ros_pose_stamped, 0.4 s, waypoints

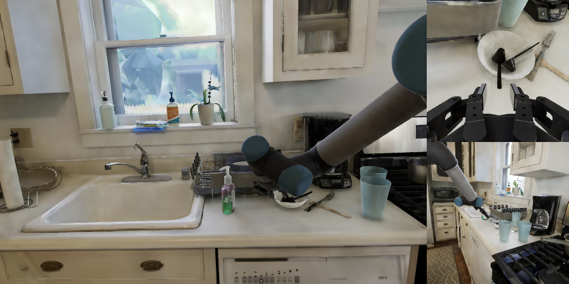R 689 64 84, 31 -60 -74, -76 -63 19, 34. Camera 50 672 464, 85 -48 -21, -50 -87 -4
pose: {position: {x: 0.6890, y: 0.0641, z: 0.0840}, orientation: {x: 0.857, y: -0.365, z: 0.281, w: 0.231}}
gripper: {position: 0.0336}

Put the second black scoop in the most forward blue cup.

pose: {position: {x: 0.7004, y: 0.0364, z: 0.0489}, orientation: {x: 0.857, y: -0.365, z: 0.279, w: 0.233}}
gripper: {position: 0.0339}
